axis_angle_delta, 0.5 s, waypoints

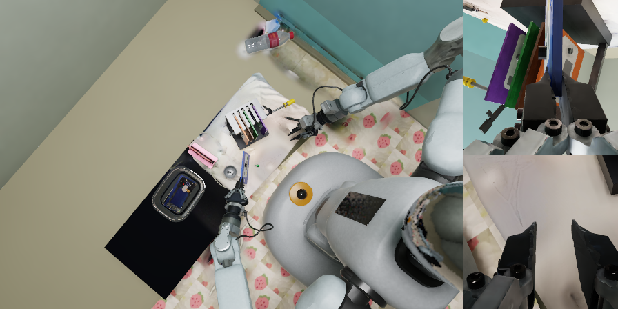R 279 -164 90, 27 67 -69, 82 -53 -20, 22. L 334 103 138, 36 -79 -50, 80 54 -26, 5. Camera 347 147 1286, 7 -8 -99, -78 -63 0

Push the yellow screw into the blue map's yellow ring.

right position: 1.9 -9.1 -2.4; rotation: -0.19 -0.51 0.84 13.9; gripper: 2.3
left position: 0.0 0.0 0.0; gripper: 0.0
